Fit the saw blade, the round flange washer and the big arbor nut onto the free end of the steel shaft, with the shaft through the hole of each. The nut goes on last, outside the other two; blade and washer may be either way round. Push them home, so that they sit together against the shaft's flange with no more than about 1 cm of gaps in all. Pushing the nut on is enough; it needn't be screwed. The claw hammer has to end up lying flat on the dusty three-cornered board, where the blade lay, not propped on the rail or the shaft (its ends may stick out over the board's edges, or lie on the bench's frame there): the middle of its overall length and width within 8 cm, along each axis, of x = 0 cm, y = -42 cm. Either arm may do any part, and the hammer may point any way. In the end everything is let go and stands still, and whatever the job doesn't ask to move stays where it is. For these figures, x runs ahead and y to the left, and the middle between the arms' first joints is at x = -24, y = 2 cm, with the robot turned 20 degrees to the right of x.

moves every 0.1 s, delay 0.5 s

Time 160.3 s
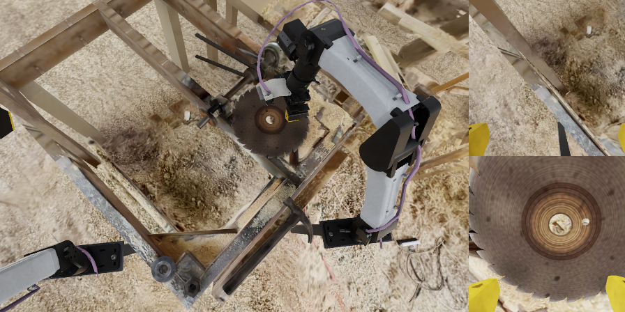C573 R545658335491599490467506594078 L384609296493588547599502511094

R506518485492489496500
R506517486493490496500
R505516488493491496500
R505516488493491496500
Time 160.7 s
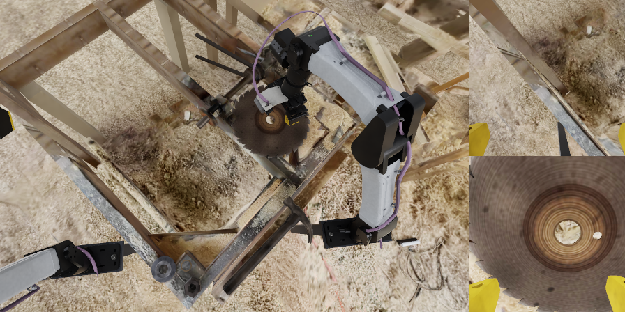C573 R546663334496599487454510588078 L384609296493588546599502511094

R505515488493492496500
R504512488493494496500
R504509488494496496500
R503508488494497497500
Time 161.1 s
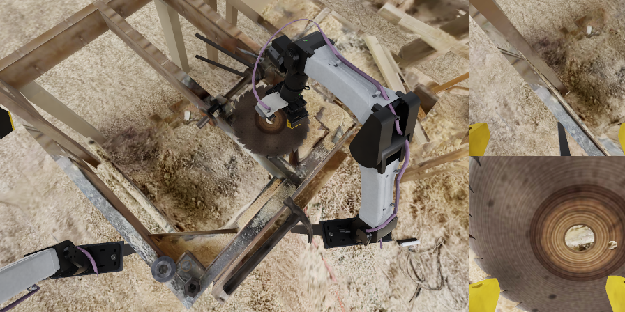C573 R547666333499599484447513584078 L384609296493588546599502511094

R503507488494497497500
R504506488494498497500
R504505489494498497500
R504506488494498497500
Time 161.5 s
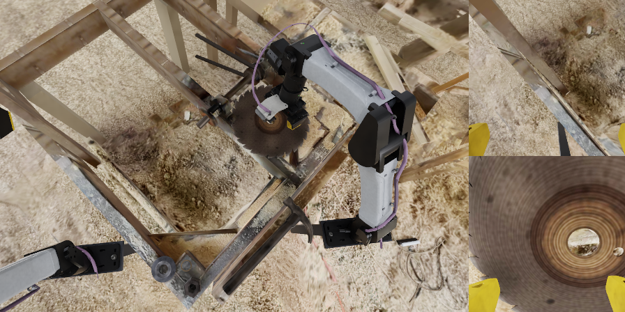C573 R547668332501599483442514581078 L384609296493588546599502511094

R503505489494498497500
R503505489494498497500
R504505489494498497500
R503505489494498497500
R504505489494498497500
R503505489494498497500
R504505489494498497500
R503505489494498497500
R503505489494498497500
R503505489494498497500
R504505489494498497500
R503505489494498497500
R503504489494498497500
R503503489495498497500
R503503490495498497500
R504502490495499497500
R504502491495499498500
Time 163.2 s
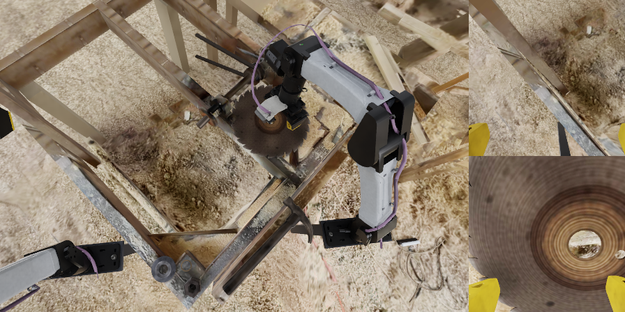C573 R547669332501599483442514580078 L384609296493588546599502511094

R504502491495499498500
R504505488494498496500
R504507486492498495500
R505508485491498495500
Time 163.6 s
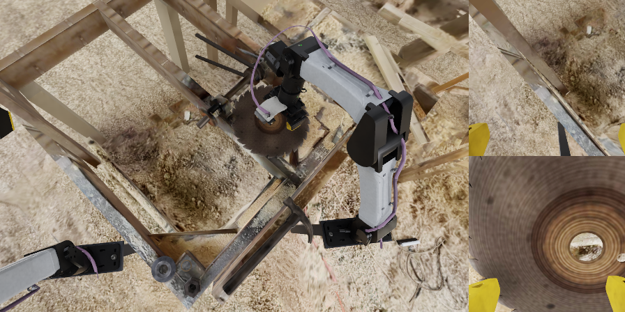C573 R547670332501598482442515580078 L384609296493588546599502511094

R505509485491498495500
R504507486492498496500
R503504487493498497500
R503506488493498496500
R503508488492498496500
R504509489492498496500
R503508490493498496500
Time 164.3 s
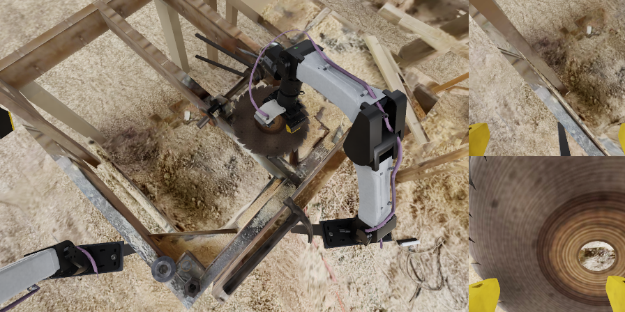C573 R548672330504597478441520578078 L384609296493588546599502511094

R503507491494499497500
R503505492495499497500
R503506492494499497500
R503508492494499497500
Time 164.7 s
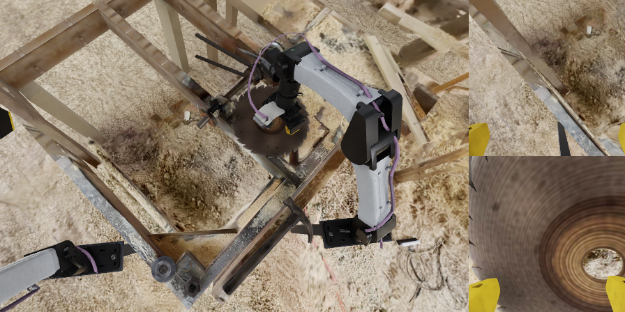C573 R548675329506597475441524577078 L384609296493588546599502511094

R503509492494499497500
R503508492494499497500
R503508493495499498500
R503510493495499498500
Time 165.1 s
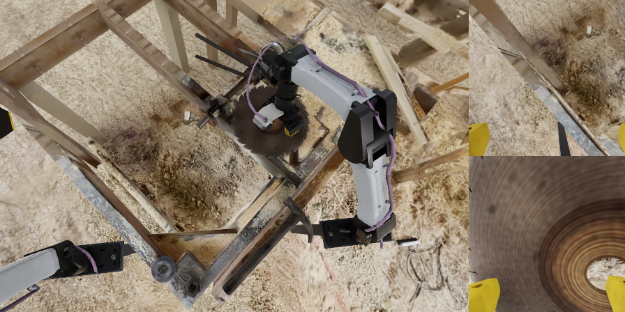C573 R548677329507596474441525577078 L384609296493588546599502511094

R502513493495499498500
R502516493496499498500
R500500500500500500500
hold
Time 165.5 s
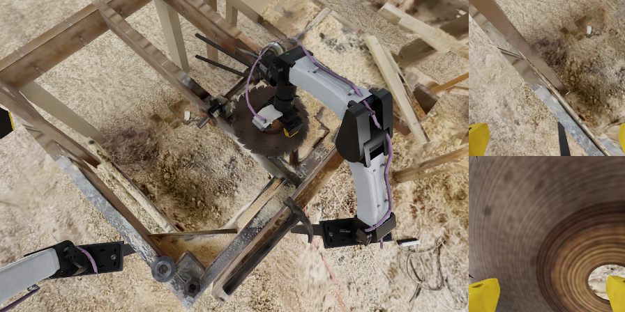C573 R548678329508596472442527577078 L384609296493588546599502511094

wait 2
R504502495499501500500
R509503491498501499500
R513504481496506499500
R516502472495511498500
R515500466494517497500
R517498458491521496500
R516496453488522494500 L514506499501500495500
R515495452486522494500 L529511498501500490500
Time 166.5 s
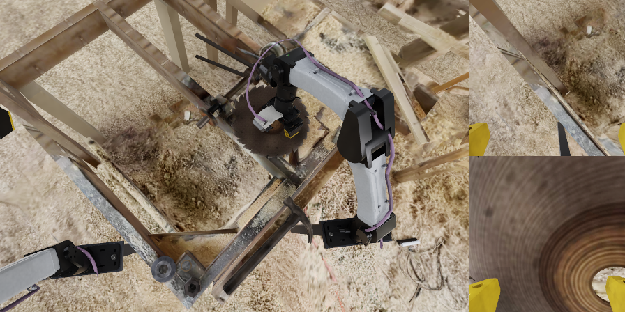C573 R549679326508596472442528576078 L384609296493588546599502511094

R512495453485522494500 L541514497502500486500
R510495459486518495500 L533506499504499487500
R508495457485518495500 L532504501506497486500
R506495456485519494500 L536506502506497485500
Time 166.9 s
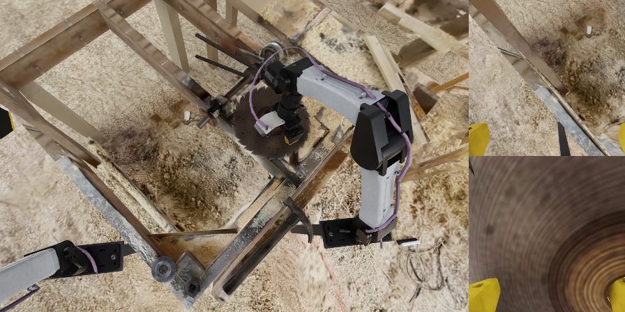C573 R550681322501597476452522585078 L384609296494589546599501511094

R504495452485521494500 L543510501505498483500
R506494455485517494500 L534505502505498485500
R502494455485517495500 L533504504505497485500
R499494456485518496500 L537505504506497484500
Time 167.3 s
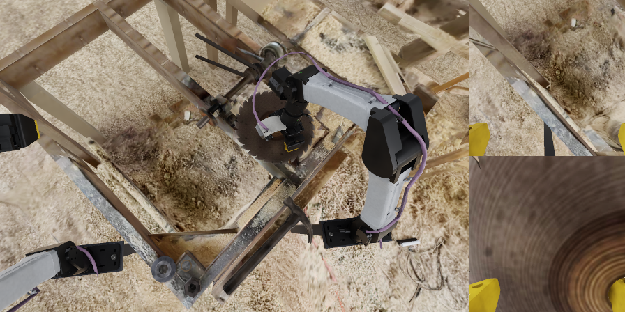C573 R549681318495597476466521592078 L395615294504589545599491510094

R495494454485520497500 L544509502505498482500
R496494456485516497500 L534504503505497485500
R496494457484514498500 L533502505505496484500
R496494458485513499500 L536503506506496483500
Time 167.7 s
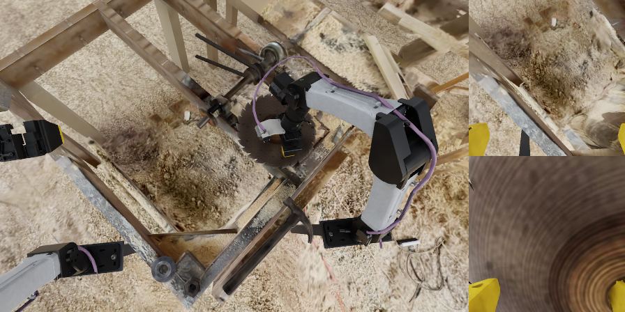C573 R549681314492597476479522595078 L405619293514588546597479510094

R495494458485512499500 L543508503505497481500
R497494458485510499500 L534502504505498484500
R498494459485507499500 L534500506505497484500
R499494461485505500500 L537500507506497483500
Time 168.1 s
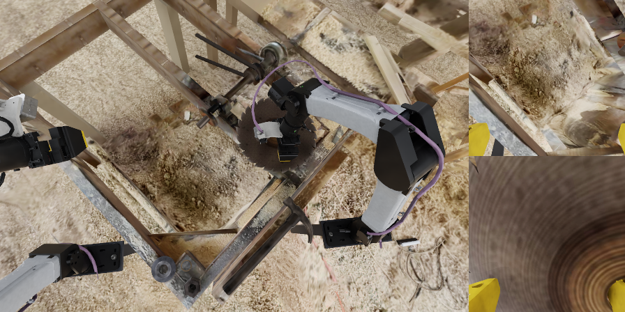C573 R547681311490597477493522597078 L417624291525585547594467510094

R500494460485503500500 L544505504506497481500
R500494459485502499500 L534501505505497484500
R502493465484501499500 L534498508506496483500
R505492471484501499500 L537497509506496482500
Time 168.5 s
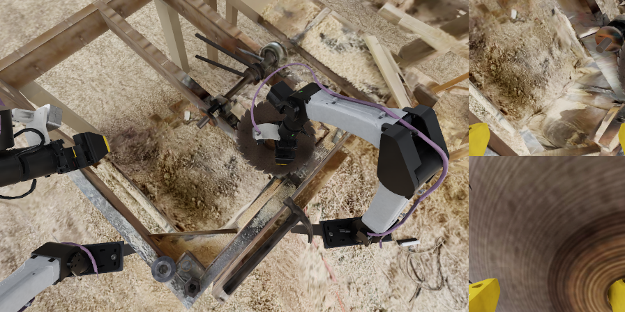C573 R545681308487597479502522598078 L428628291537579549588453510094

R507491477484500499500 L543502506506497481500
R507491478484500499500 L532498507506496484500
R508489484485500499500 L532496509507495483500
R509487491486500499500 L536495510508495482500
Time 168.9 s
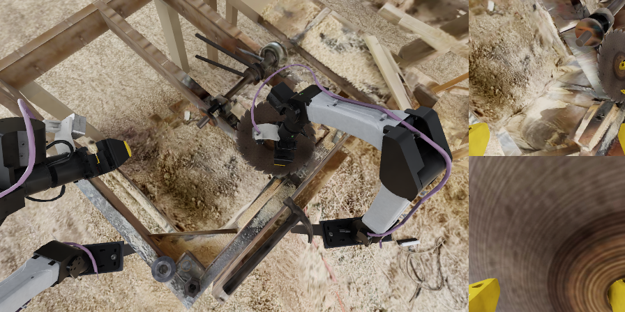C573 R544681308486597480505521598078 L440633289547573550581442510094

R510485496488500499500 L542498507507496480500
R510488497490501499500 L533495508506496484500
R508483496492500500500 L532496512506495483500
R505477496493499500500 L536497512507494481500
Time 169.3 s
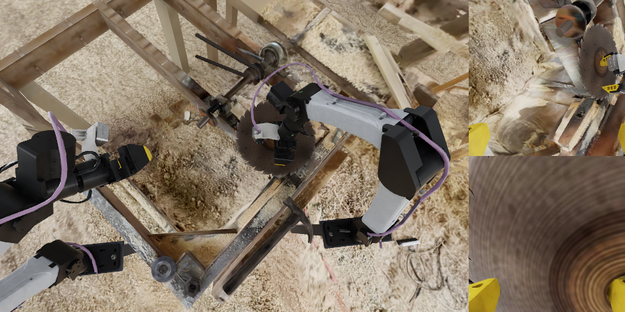C573 R544680308487596477504524597078 L451639288556566550572431510094

R503470497494498501500 L542504509506495480500
R503476496495499501500 L532498508506496483500
R503477484496496500500 L531494511507495482500
R502474474497494500500 L534492512508495479500
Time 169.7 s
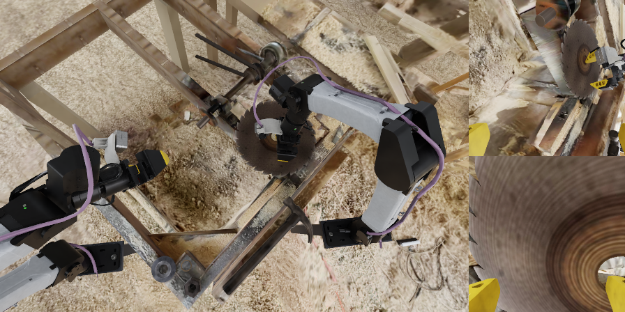C573 R547677309488595471505530595078 L462642287564557551562422509094

R500466469499491501500 L540502509507496479500
R500469473500493501500 L529499507506497483500
R500468468501491501500 L527493509508496481500
R501471463501490499500 L530491510509496478500
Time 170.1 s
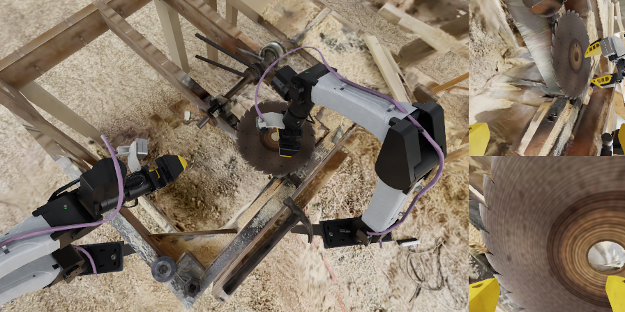C573 R547671310488595470503530595078 L472649286569550552553416509094

R500469456502488499500 L535502509508496478500
R501473465502490499500 L526500505506497482500
R502473466503490499500 L525494507507496480500
R503474465503490498500 L527491509508496477500
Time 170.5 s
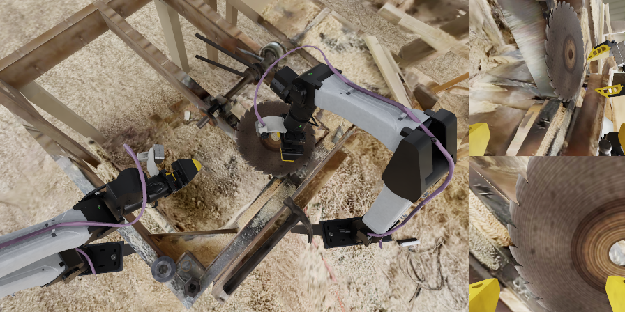C573 R545665305489595471497529596078 L481657286573543552546411509094

R503471460503489498500 L532504508507497477500
R504475467502492498500 L526498507506498481500
R505476466502492499495 L527489509506497481500
R505478464503492498495 L530486510506497483500
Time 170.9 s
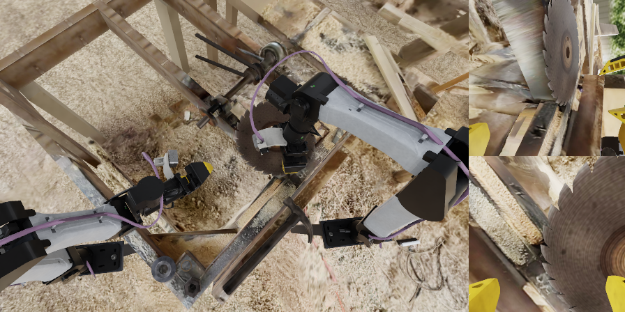C573 R543657295491596474485525596078 L489665286577535554536407509094

R503476458504490498500 L535500510503498486500
R504480466503493499500 L523505506501498491500
R505482467503493499500 L521504510501498492500
R505485466503493499500 L524500514502498491500
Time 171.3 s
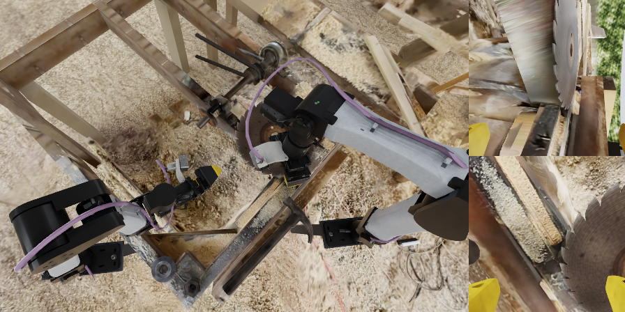C573 R541650285494597478472520594076 L497673287579524556524403508094

R503485458504490500500 L532502518503498490500
R504487467503493500500 L523502512502499492500
R505489468503494501493 L521500512502499493500
R503492467504493501493 L522496516503499492500
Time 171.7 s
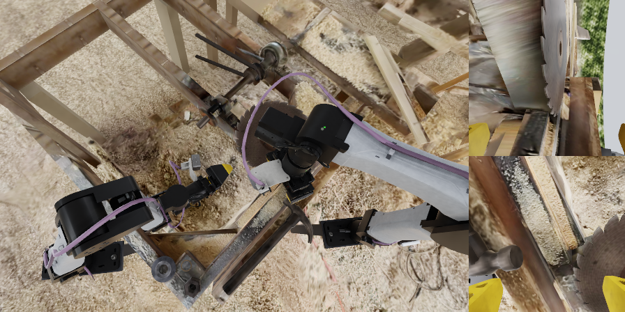C573 R539645274496598482461515591074 L506676289580518557517402507094

R501493461505491501500 L528494520504499490500
R500493468504493502500 L521497516504499492500
R500494476504496503495 L515499511502500496500
R501495481503497503495 L511498509
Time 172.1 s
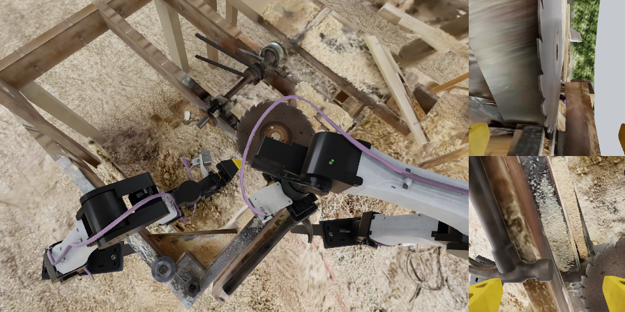C573 R537641263496599485450511586071 L514678294581512558511401505094

R500495482503497503500 L511497509
R500495482503497504500 L510499510
R500495486502498503500 L508502509
R501494490502499503500 L506503508
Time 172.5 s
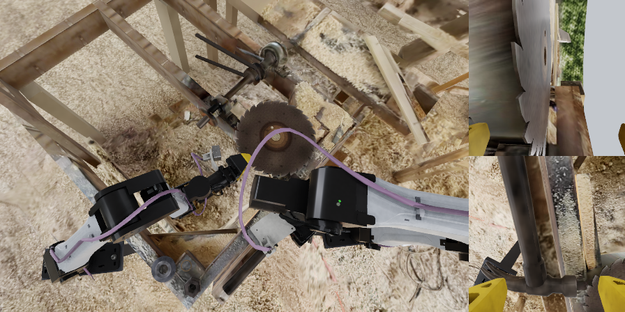C573 R536641251497599488440508579066 L522676298581504558504400502094

R501494492502499503500 L505504507
R501494492502499503500 L504504507
R501494491501499503500 L504503508
R501494491501499503500 L504503508
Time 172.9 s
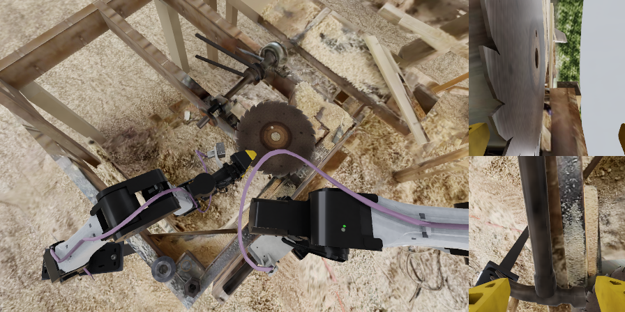C573 R535641245496600491434504575063 L525674300581501558502400500094

R501494494501500503500 L503503507
R501494497501501503500 L502504506
R502494499500502503500 L500505505
R502494500500502503500 L500504505
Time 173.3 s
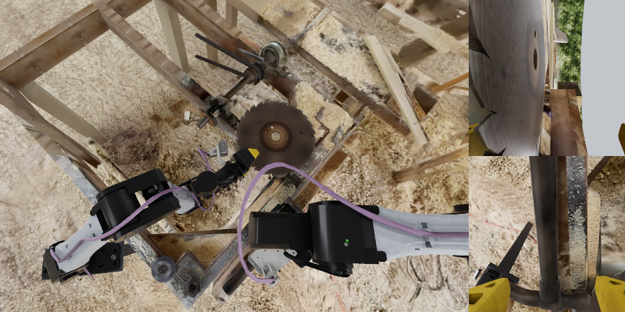C573 R535641242496600492432503573063 L527674301581502558502400501094

R502494500 L500504505
R503494499 L500504505
R503495499 L500503505
R503494500 L500503505
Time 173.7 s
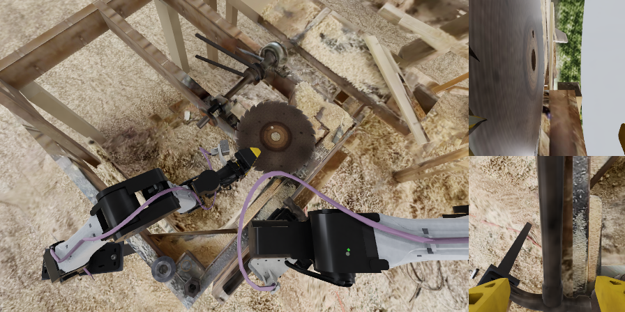C573 R535641241496600493431502572063 L528673302581502558502400501094

R503494500 L500503505
R503494499 L500503505
R503495499 L500503505
R503494500 L500503505
R503494500 L500503502
R503494500
R503495499
R503495500
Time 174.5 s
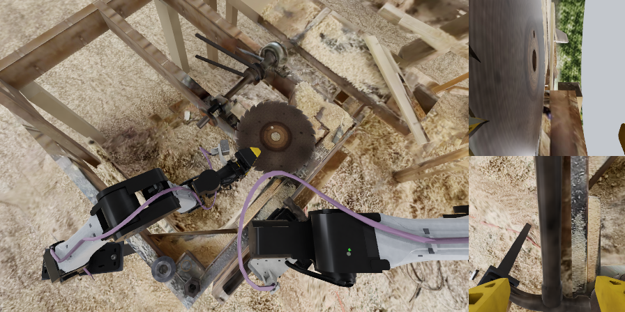C573 R534641241495600493431502573063 L528674302581502558502400501094

R503495500
R503497500
R503498500
R502498499
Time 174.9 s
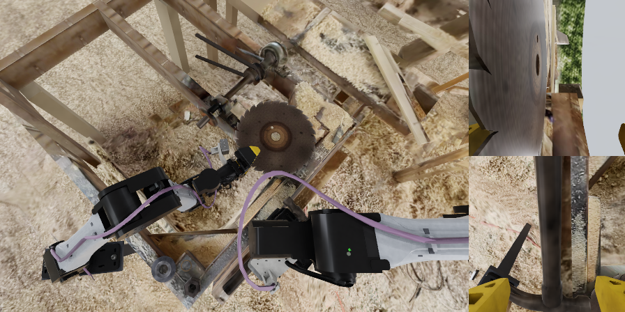C573 R534640241495600493431501573063 L528675303581503559503400501094

R502498499 L500498500
R503498500
R503498500 L500498500
R503498499 L500498500
R503498499 L500498500
R503498500
R503498500
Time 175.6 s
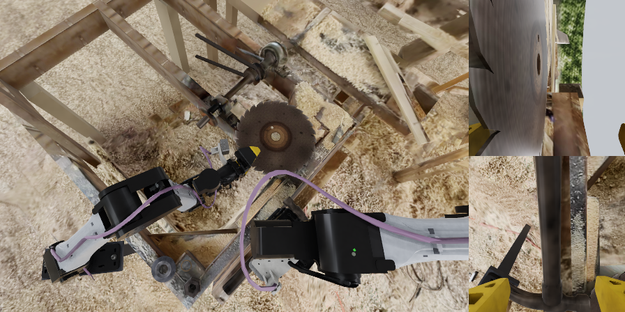C573 R535640241494600493432501573063 L528675303581503558503400501094

R503498499
R503498500
R503498500
R503497500
R502497499 L498499503
R502497499 L496498505
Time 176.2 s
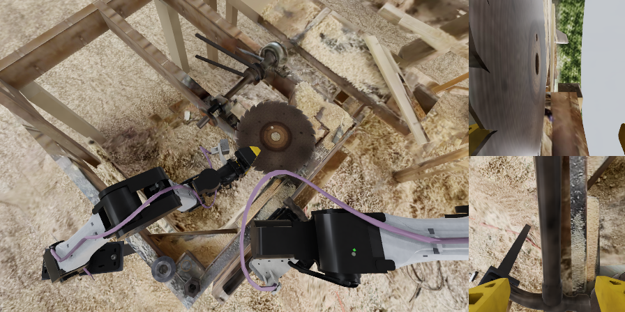C573 R535640241494600493432501573063 L528674303581502558502400501094

R502497500 L494498507
R502497500 L493497509
R502497499 L493497508
R502497499 L494496506
R502497500 L496496503
R502497500 L498497500
R502497499 L498496499
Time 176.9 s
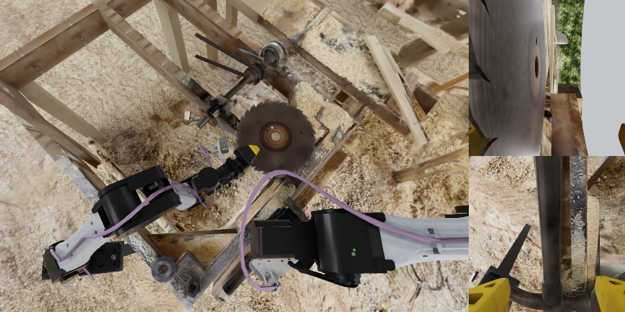C573 R535640241494600493432501573063 L527674305581502559502400501094

R502497499 L498496499
R502497500 L498496499
R502497500 L498496500
R502497499 L498497500
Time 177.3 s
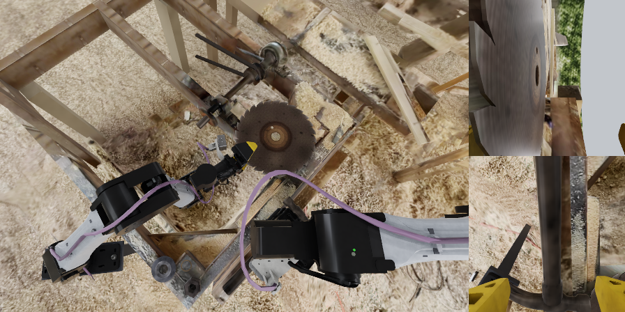C573 R535640241494600493432501573063 L526674307581502559502400501094

R502497499 L498497500
R502497500 L498497500
R502497500 L498497500
R502497499 L498497500
R502497499 L498496500
R502497500 L498496500
R502497500 L500494501
R502497500 L500493501
R502497499 L501493501
R502497499 L501493501
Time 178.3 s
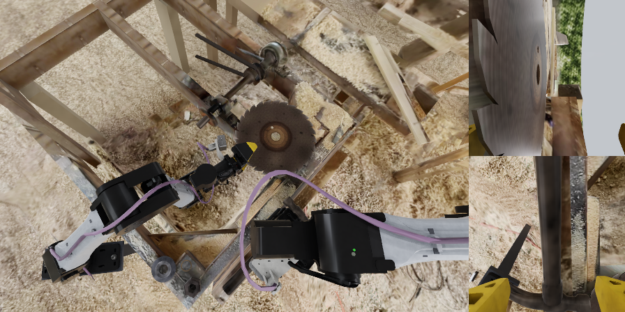C573 R535640241494600493432501573063 L525675306581503558503400501094

R502498500 L501493501
R502498500 L501493501
R502498499 L501493501
R502498499 L501493501
R502498500 L501493501
R502498500 L500494500
R502498499 L500497500
R502498499
R502498500 L500502500
R502498500 L500503500
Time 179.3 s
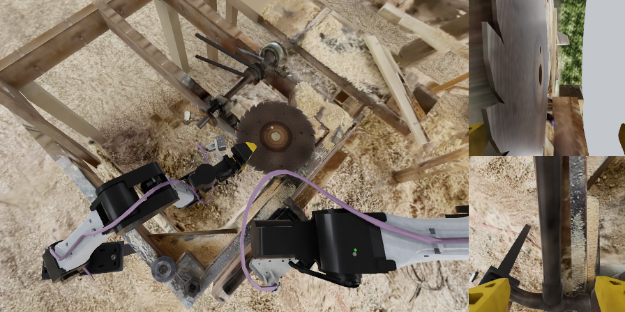C573 R535640241493600493432501573063 L525675306581503558503400501094

R502498499 L500508500499500500476
R502498499 L500513500499500500476
R502498500 L500517500500500500463
R502498500 L500522500500500501475
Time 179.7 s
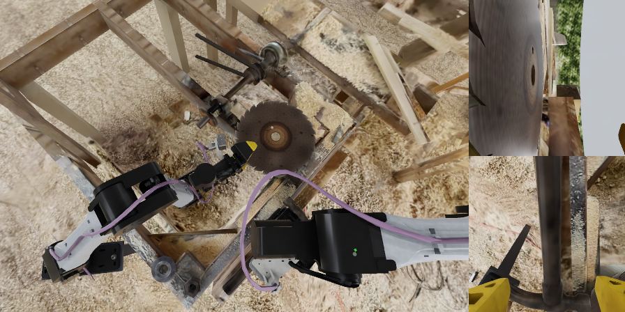C573 R535640241493600493432501573063 L525673306581502558502400501094

R502498499 L500520500500500500471
R502498499 L501512501502499498483
R502498500 L501511501501499498481
R502498500 L501505501502499497489
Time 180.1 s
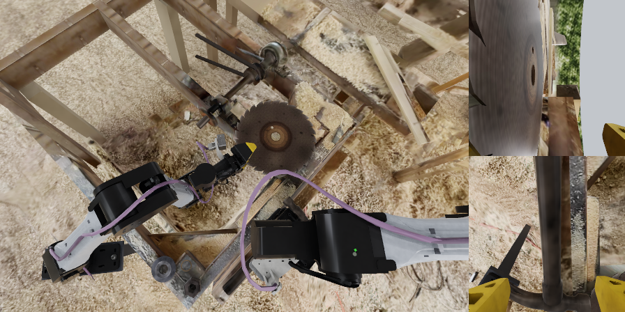C573 R535640241493600493432501573063 L525674306581503558502400502060

R502498499 L501504501502499497484
R502498499 L501501501502499497489
R502498500 L501499501503499496483
R502498500 L502496501503499496488
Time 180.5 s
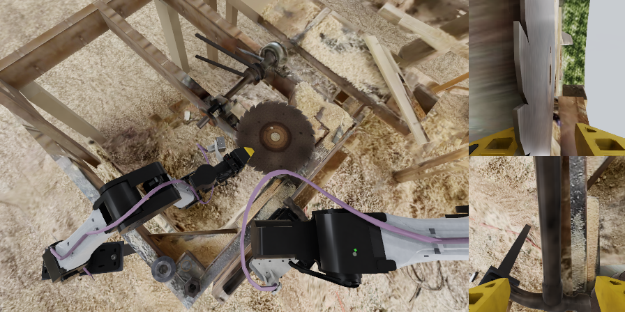C573 R535640241493600493432501573063 L525678306581505558504400503029

R502498500 L504479503501499498500
R502498499 L505471504498499504500
R502498500 L507461505495499508500
R502498500 L508453506493499510498
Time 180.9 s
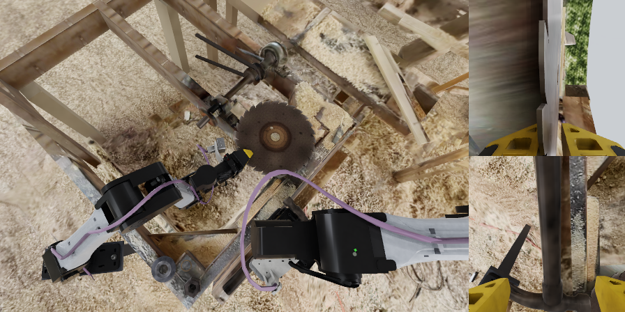C573 R535640241493600493432501573063 L524681306581508558506400505004

L509453507493499510498
L510452507493499510499
L513450510493499509498
L515447511493499508499
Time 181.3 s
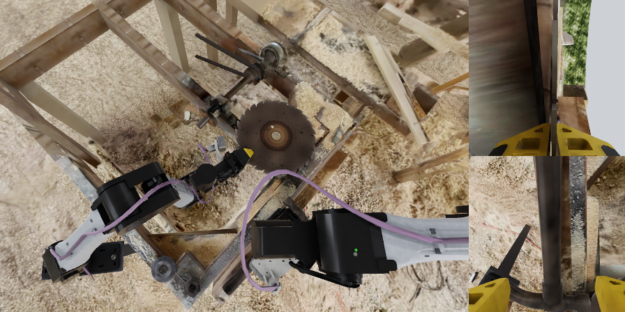C573 R535639241493600493432500573063 L525674306581509558508400506003

L517446512493499508498
L517445512494500508498
L516443512494500508498
L515441512494499507498
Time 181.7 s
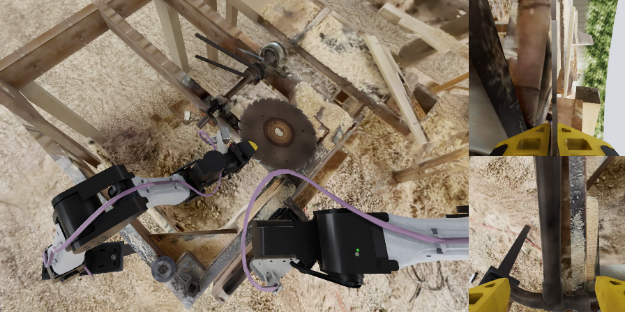C573 R535639241493600493432500573063 L527664307578527556522404515002

L511451509497499503498
L507461506
L506469505502499495499
L506470505503499494498
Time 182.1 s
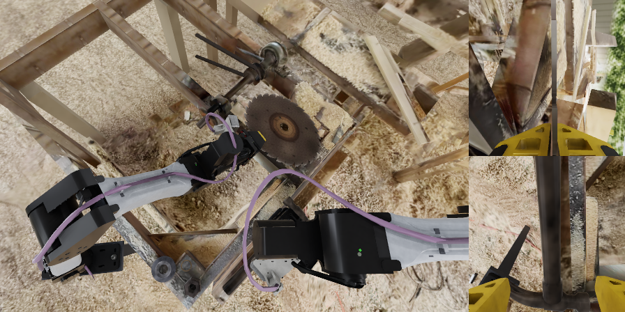C573 R535639241492599493432500573063 L532654311573543553535410524002

L506470505503499494498
L506471505504499494498
L506471505504499493498
L506471505504499493499
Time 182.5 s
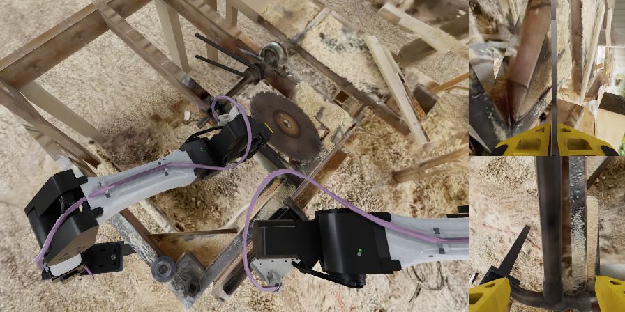C573 R535639241493599493432500574063 L533649312570552550543414529002

L506471505504499493498
L506471505504499493499
L506471505504499493498
L506471505504499493498
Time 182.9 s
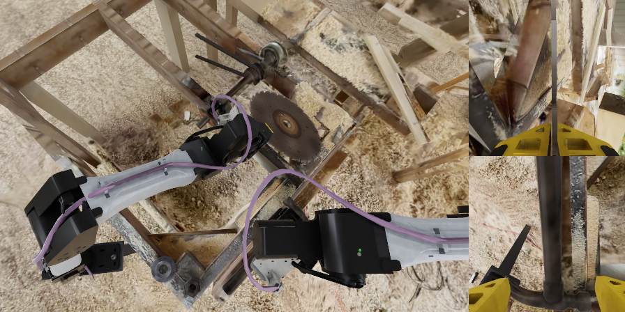C573 R535639241493600493432500574063 L533649312569552550543415530002

L506472505504499494499
L506473505504500494498
L506474505504500493498
L506475504505500493498
L507472505505500493498
L507464507505500493498
L508452509505500494498
L508438511505500494498
